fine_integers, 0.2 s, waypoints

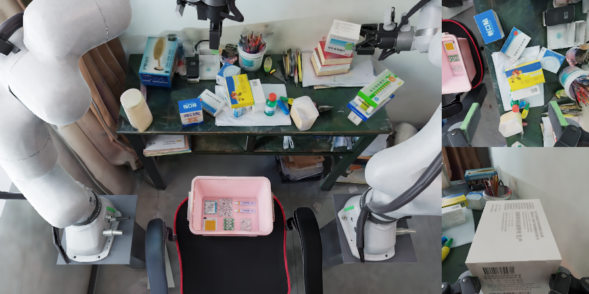R 649 -469 178, 29 91 -31, 95 -31 0, 76. L 461 41 354, -1 1 -100, 99 -11 -1, 90. Camera -264 27 1083, 44 0 -90, 0 -100 -1
64902,-46929,17834,-16989,-12324,-12321,7589,46133,4069,35445,-23289,-20898,-49,9029

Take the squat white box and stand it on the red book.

64973,-46922,16890,-16963,-12331,-12371,3530,46125,4071,35443,-23275,-20913,-52,9080
